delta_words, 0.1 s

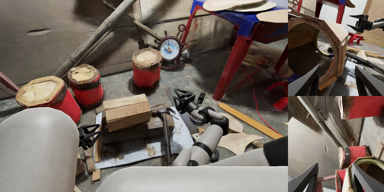R 161 511 510, -53 4 85, 0 100 -4, 50. L -221 608 365, 85 -15 51, 46 -28 -85, 52. Base. Camera 811, 0 72 70, 100 0 0

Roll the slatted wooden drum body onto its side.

R right 0 tipaway 0 open 1 L right 15 up 4 away 8 cw 7 tipleft 2 close 1 B500500500
